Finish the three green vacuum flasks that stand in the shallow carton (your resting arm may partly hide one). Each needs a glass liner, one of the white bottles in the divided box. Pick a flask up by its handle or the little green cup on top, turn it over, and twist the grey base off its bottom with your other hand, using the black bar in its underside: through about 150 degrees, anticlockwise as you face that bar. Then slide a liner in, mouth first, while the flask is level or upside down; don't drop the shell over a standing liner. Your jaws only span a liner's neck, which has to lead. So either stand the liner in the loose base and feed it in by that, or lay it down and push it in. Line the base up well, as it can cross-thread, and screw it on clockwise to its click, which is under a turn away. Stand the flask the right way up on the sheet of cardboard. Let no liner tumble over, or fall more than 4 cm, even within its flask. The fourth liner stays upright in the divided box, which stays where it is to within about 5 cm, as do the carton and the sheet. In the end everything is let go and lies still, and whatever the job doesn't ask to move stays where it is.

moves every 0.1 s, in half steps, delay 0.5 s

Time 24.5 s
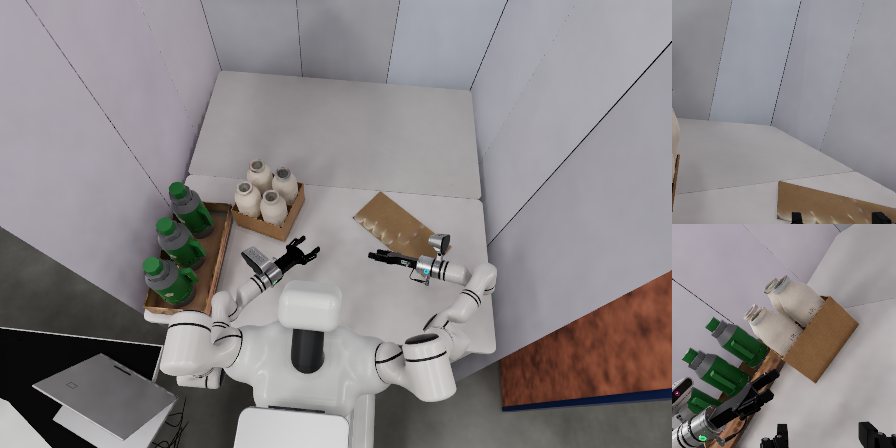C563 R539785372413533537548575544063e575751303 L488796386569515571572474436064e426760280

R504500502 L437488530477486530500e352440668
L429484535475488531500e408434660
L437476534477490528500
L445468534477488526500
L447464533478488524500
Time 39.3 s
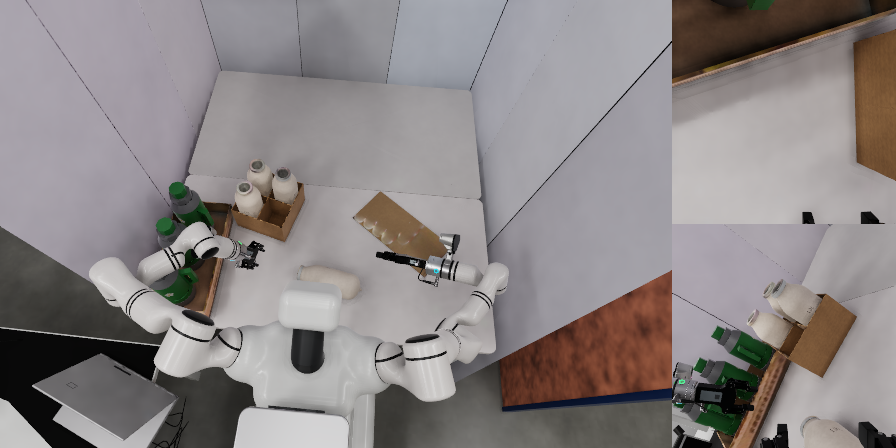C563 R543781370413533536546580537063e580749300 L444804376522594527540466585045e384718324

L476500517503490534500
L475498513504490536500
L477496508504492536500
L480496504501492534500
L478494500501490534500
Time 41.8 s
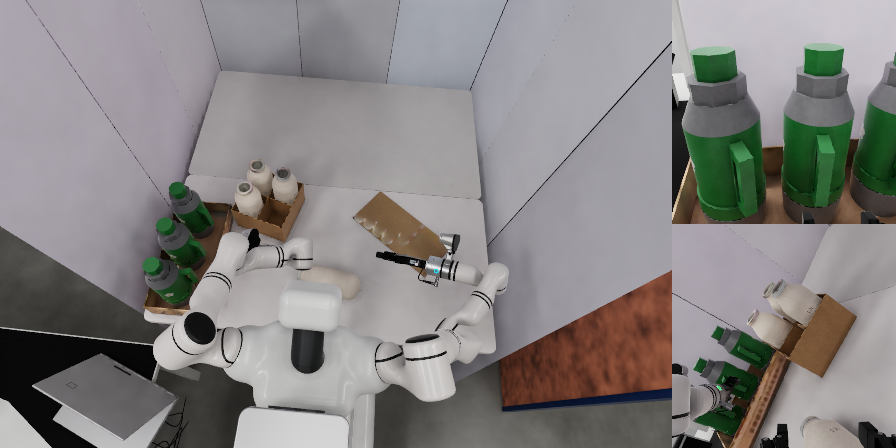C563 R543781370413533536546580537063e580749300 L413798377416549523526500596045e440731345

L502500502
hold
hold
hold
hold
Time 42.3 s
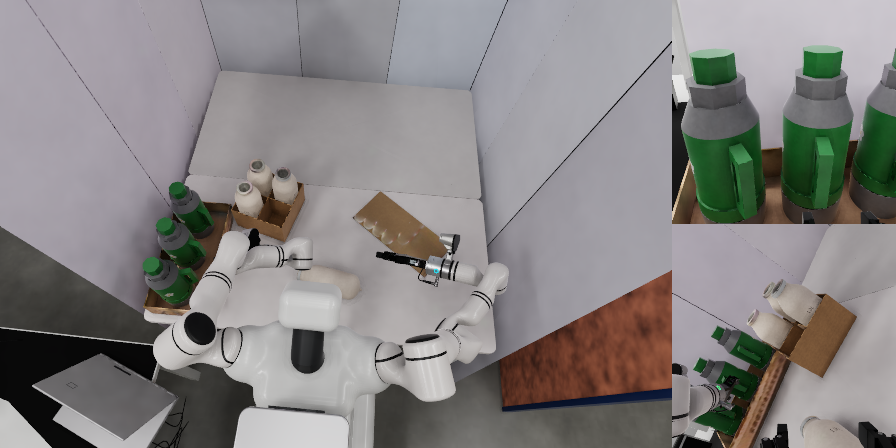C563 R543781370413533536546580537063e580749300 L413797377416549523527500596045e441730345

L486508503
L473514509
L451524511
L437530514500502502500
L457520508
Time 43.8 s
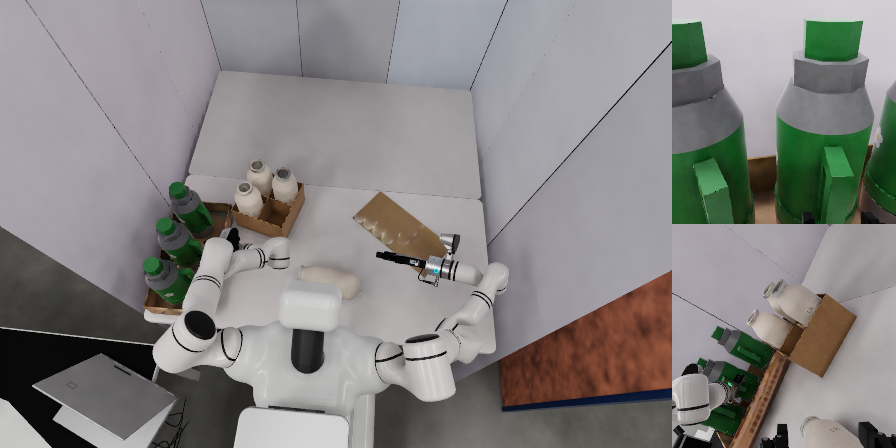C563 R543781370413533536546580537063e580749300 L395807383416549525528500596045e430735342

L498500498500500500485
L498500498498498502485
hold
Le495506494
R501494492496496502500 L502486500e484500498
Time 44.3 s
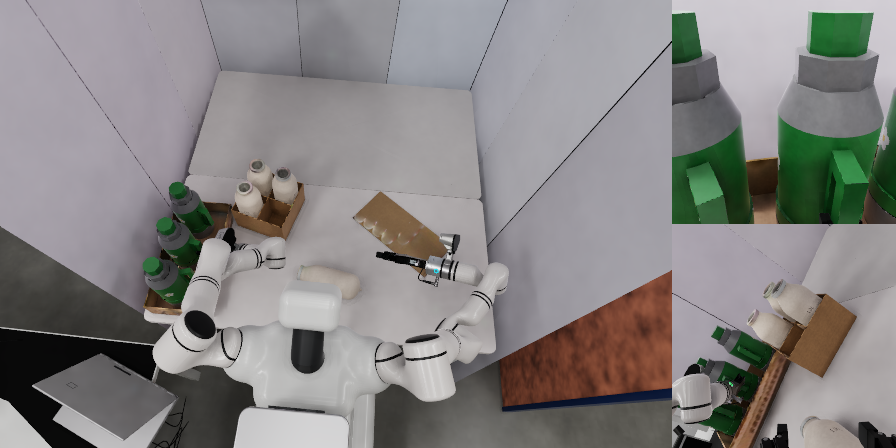C563 R543781370413533536546580537063e580749300 L393809384416549525529500596017e428735342

R502486482494494503500 L498470496
R503476474492490505500 L494444501500500500490
R503472470490488505500 L492426501
R504476476490490503500e524484498 L492432503502498500490
R503476470490490503500e528482495 L501436506501498488490
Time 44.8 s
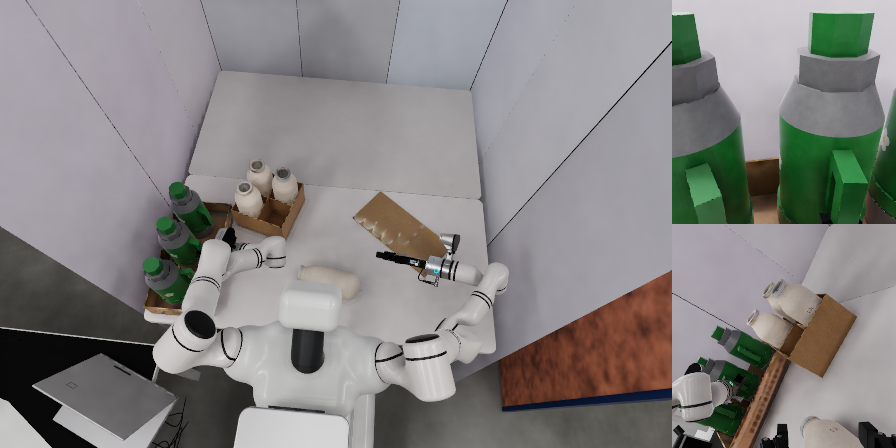C563 R543781369413533536546581537063e581749300 L393808384416549525528500596016e428735342

R508472461488488505500 L509436505498500476490
R508474455486486505468 L507432505495502472490
R506474457486484505468 L511438505495502468490
R504476457488484505479 L512444503495500466490
R504478459488484505494 L512446503495500466490
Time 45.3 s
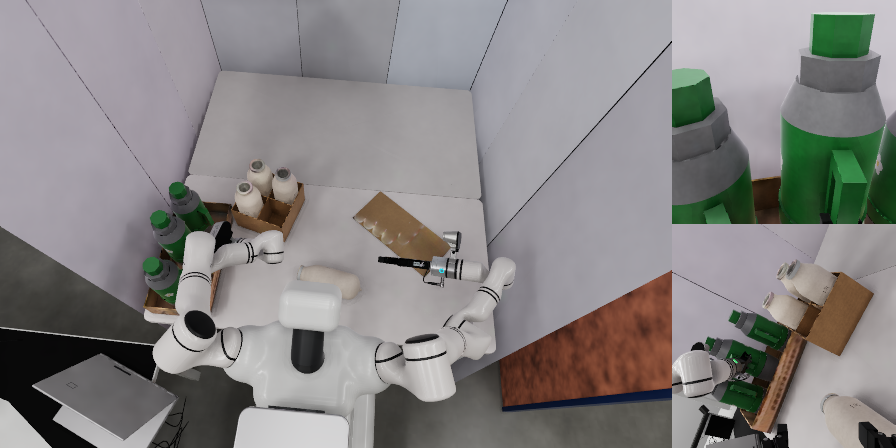C563 R543775362409532525540585534063e585745302 L394796382418552525529500596016e419728344

R502484460488484505500e523472508 L516454502495500466490
R500488462488484505500e521474508 L520458502495500466490e450436479
R499492474490490505500 L524462500494502464490e453440477
R494496479492490505500 L528462503496502464490
R489500487494494503500 L532470503494500464490
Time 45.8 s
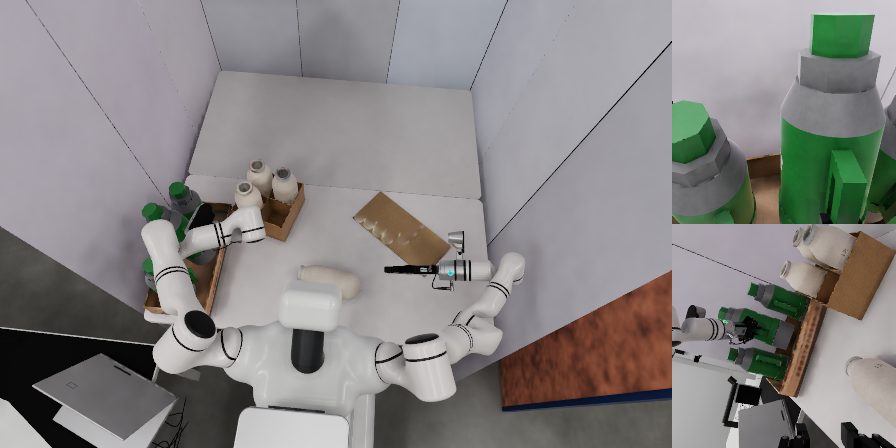C563 R544769351405530510531591528032e590740303 L400782382438575523531497595016e404713344

R485504493492496503500 L538478500492500465490
R476512502494500503500 L544484500492500465490
R469518511494504503500e495514486 L548490497492502465490
R460524522496510502500e494522477 L554498497492502463490
R459528530496516500500 L558502496492500463490
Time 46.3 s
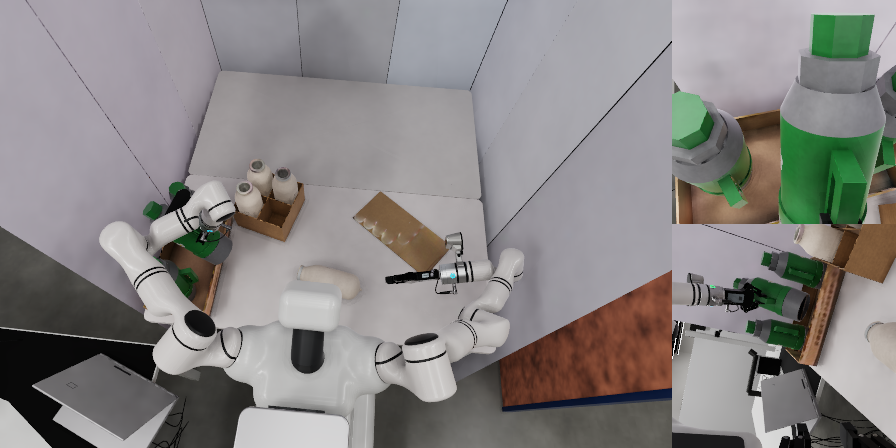C563 R543767343403526496524594522031e592737305 L408773381466592518533493594016e392701339

R457532528498516500500 L562510494490500463490
R455536529498516502500 L569516491490502463490
R456538526498516502500 L571522491492500463490
R458538526498516500500 L571526491492500463490
R473524515498510500500 L544518496494498477490
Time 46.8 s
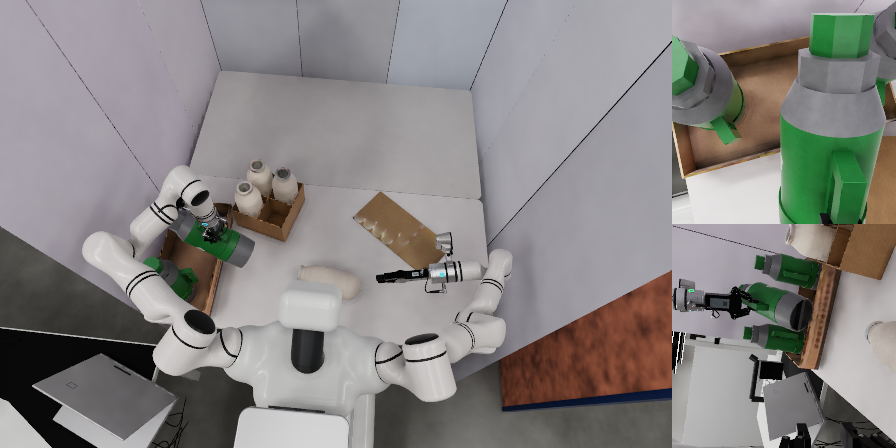C563 R537771346403525499524596517031e590740304 L421771379497599510533491594016e388700334

R473524513500510502500 L546518497496498476490
R466534520500514500500 L560524498495500468490
R473526513498510500500 L546520495495498474490
R473526511498510502500 L544522500495496474490
R470534517500512500500 L555524503495498468490
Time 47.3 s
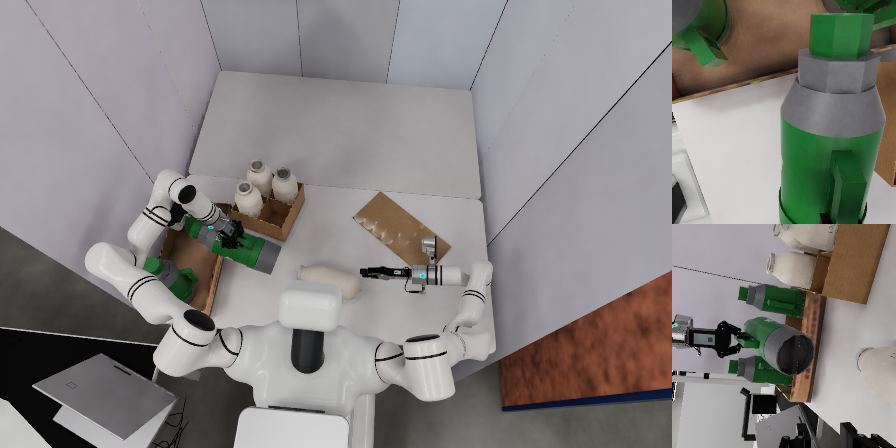C563 R527780354404525512526596512031e584748298 L437776375527596502531490594016e386708332

R473528511500508500500 L546520501495498474490
R482516506500506502500 L539518504498498478490
R486512505 L539518506498498478490
R488512503500504500500 L537518504496498480490
R490510503e501502488 L531512505498498484490
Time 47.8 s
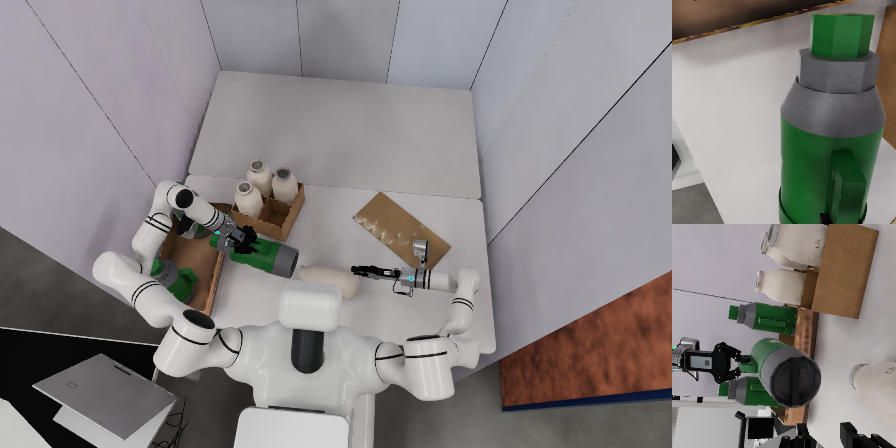C563 R520787358406525522528596509031e578752294 L449781373547588497529488595016e387717329

R492506501e503500490 L523510508499498488490
R500502504 L519508508499498488490e516524498
L517506508499498490490e514522499
L517506504499498492490
L513506505499498492490
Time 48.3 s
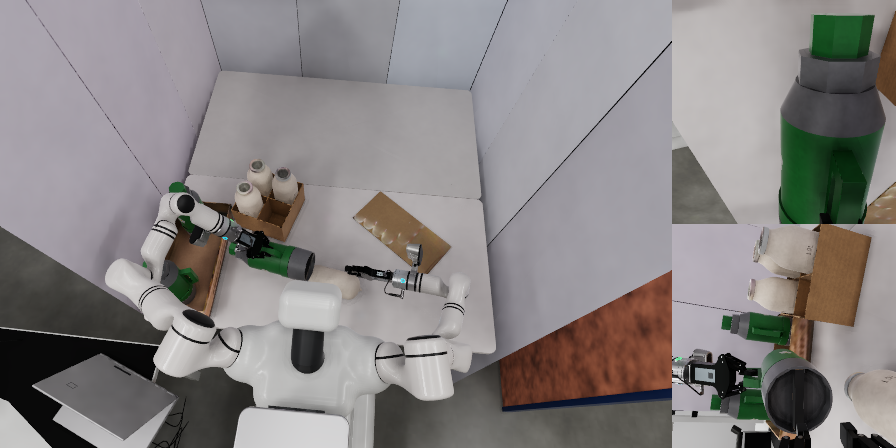C563 R516791360407525526528596508031e575755292 L458787372561579494527487595016e390725328

L513506507501498492490
L513504507501498492490
L509502507499498494490
Re507498491 L505498510
Re507498491 L503496508
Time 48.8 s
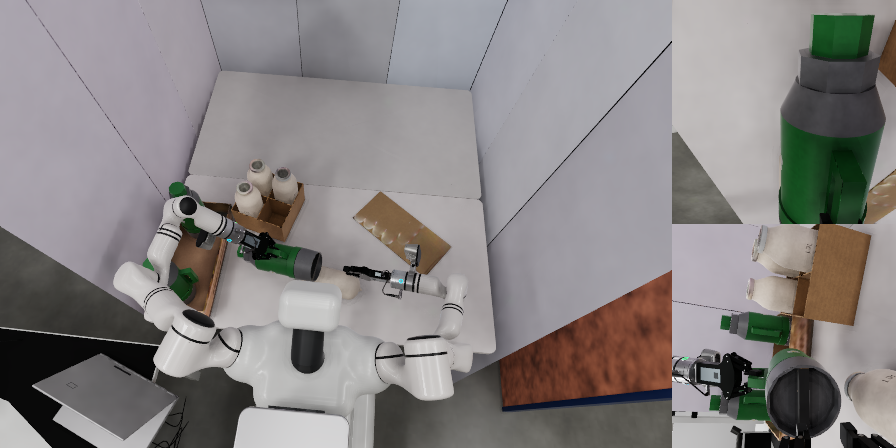C563 R516791360407525526528596508031e575755291 L462789372566575493526486596016e393729328

L505496508
L503498506
L503498506
L503498506
L500498504
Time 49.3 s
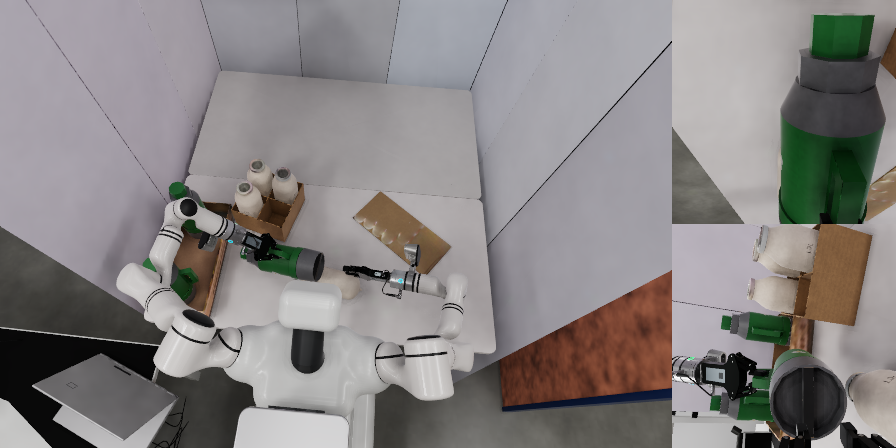C563 R515791360407525526528596508031e576754291 L463790372568573493525487596016e394731327

hold
hold
hold
R482504504500502500500
R467508509
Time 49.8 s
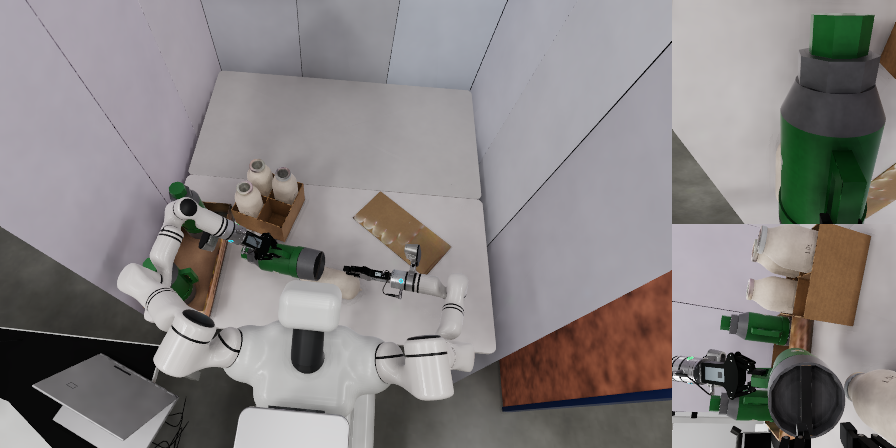C563 R516792360407525526528596508031e576754291 L464790373569572493524486596016e394731328

R443510512500500498500
R431512517
R441506512
R449506511
R451506513500500498500e491502507
R457506510e499500506
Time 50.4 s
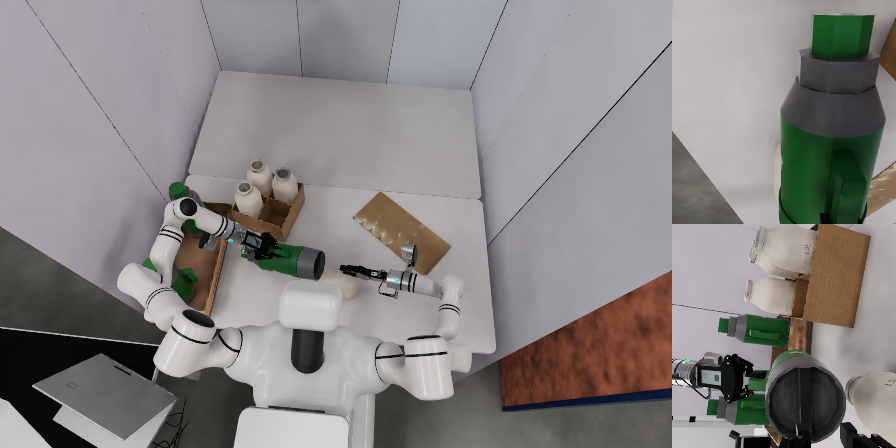C563 R513793361407525528528596507031e574755291 L464790373569572493524486596016e394731328

R471502511
R477504510
R475504507
R480502504
R482502504e509496509
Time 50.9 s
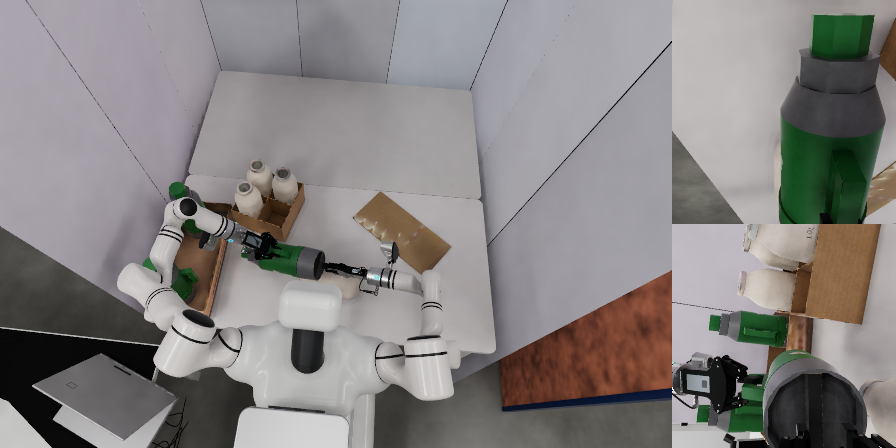C563 R498796364408527527530595506031e568757292 L464790373569572493524486596016e394731328

R482502504e511494509
R491502507
R494500505
R494498501500498500469
R494498501500498502469
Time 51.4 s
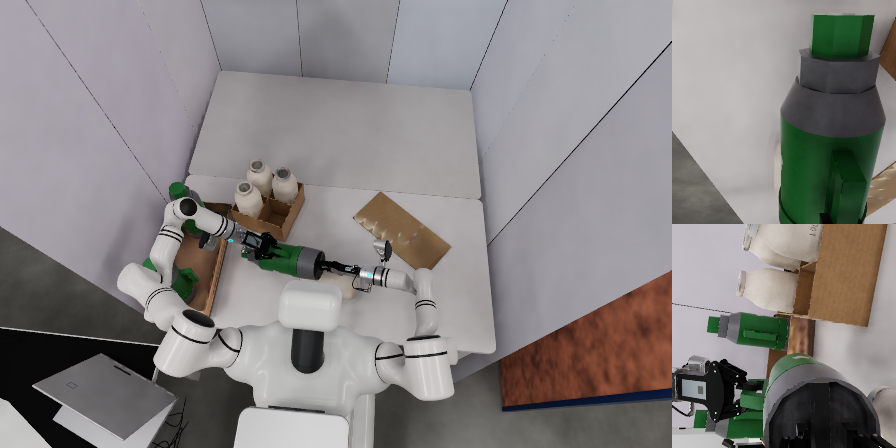C563 R494797366408527528530595507031e567757293 L464790373569572493524486596016e394731328

R496498500500500502481
R498500500500500500488
R498500500500500500488
R498500500500500500488
hold
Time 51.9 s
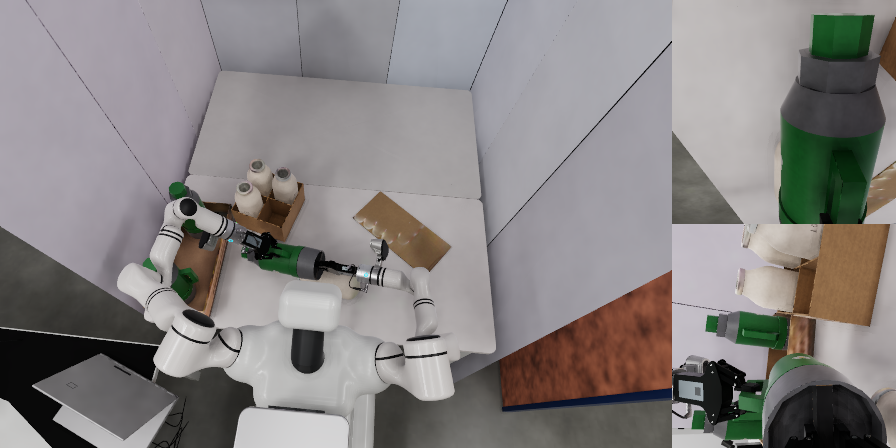C563 R492798367408527528530595507019e568757294 L464790373569572493524486596016e394731328

hold
R500500500539488488490
R500500500578476476490
R500500498588474473490 L500500500
R502500498588474473490e510498499 L498502500
R502500498588474475490e512496499
R504498500588474475490
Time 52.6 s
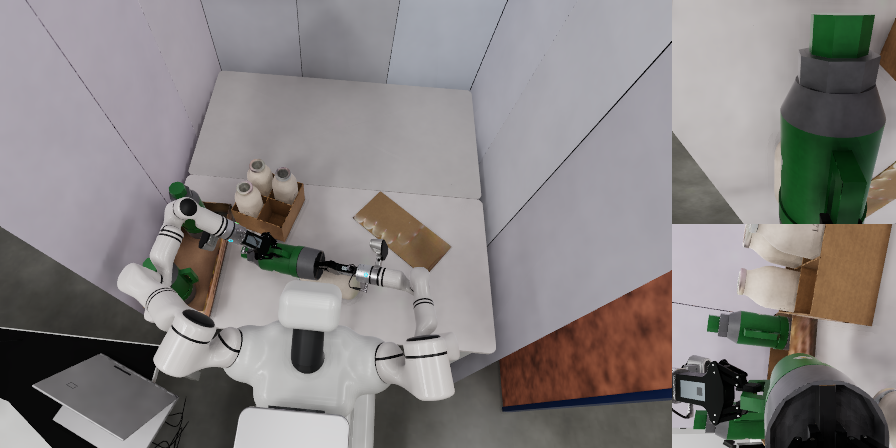C563 R491797367408527528530595507013e568757294 L464790373569572493524486596016e394731328

R504498500586476473490
R504498500586476473490 L498500500
R502498498588474475490
R502498498588474475490 L496502500
R502498498586474475490 L496502500
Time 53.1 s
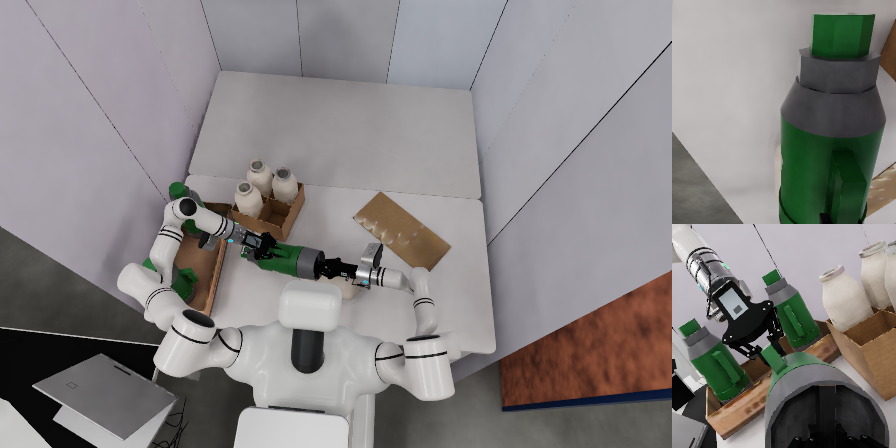C563 R491798367408527528537541584013e568756295 L463790373569572493524486596016e394731328

R500498498586474473490
R500498500588474473490e510496501
R502498500588474475490e512496501 L496500500
R504498498586474475490 L498500500
R502498498588474473490
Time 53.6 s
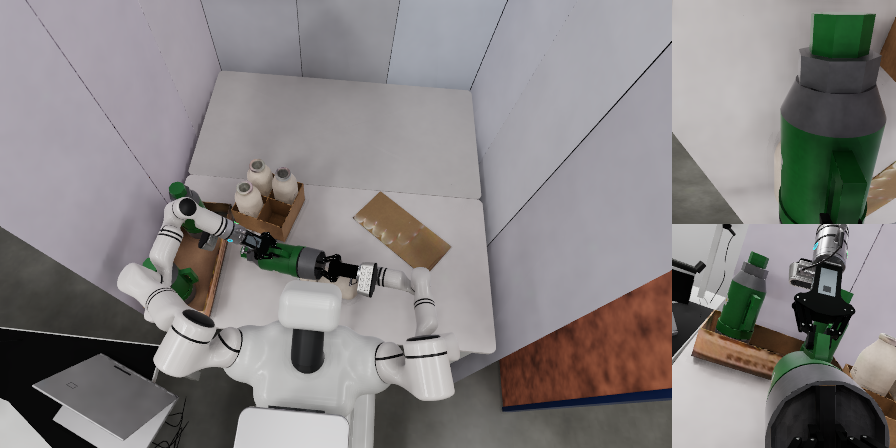C563 R492797367408527528514455588013e568757294 L463790373569572493524486596016e394731328

R502498498549486485490
R500498498508498499490
hold
hold
hold
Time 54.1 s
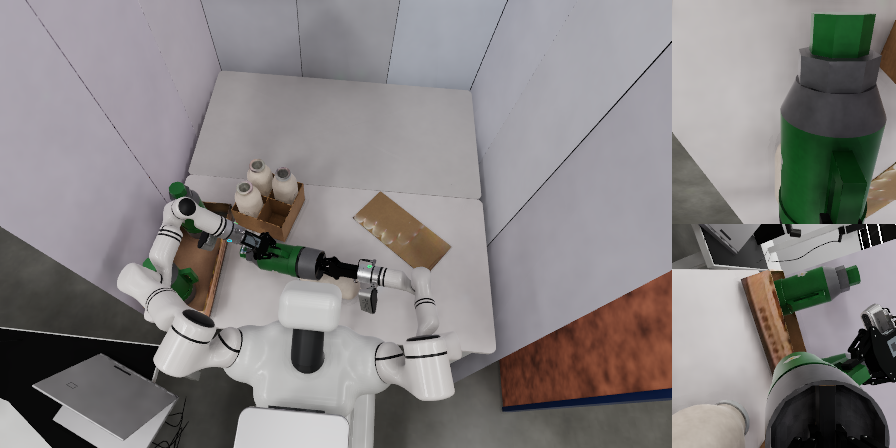C563 R492797367408527528479405523013e569756294 L463790373569572493524486596016e394731328

hold
R512496495 L498500502
R523492494 L494502503
R547490487500500498490 L484506506
R565486483500500496490 L477508508500500504490
R549492491 L484504504
R549494491499502494490 L482508504503500506490
R561490486499500492490 L474516505503500510490
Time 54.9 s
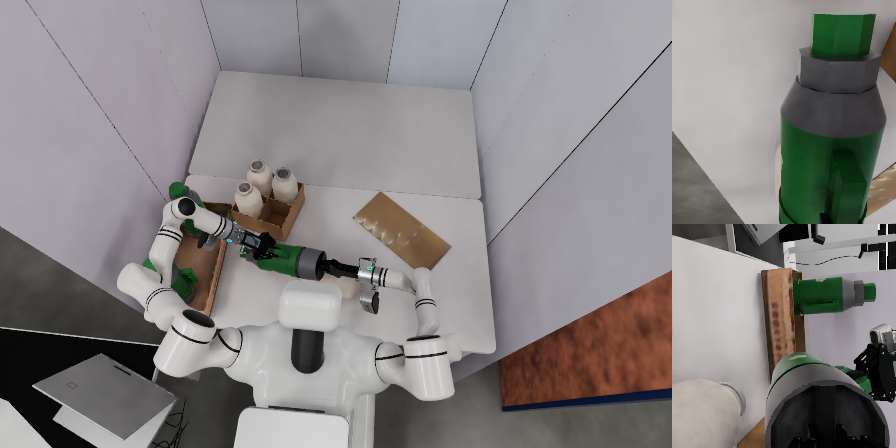C563 R493797366408527528475404510013e569756294 L463790373569572493524486596016e394731328

R575492484499502490490e548478481 L468522505503500512490
R575492484499502490490 L478530502503500512490
R577496482497500488490 L486536501503500512490
R577496482497500488490 L492540499501500512490
R547496491499500494490 L496526496501500508490
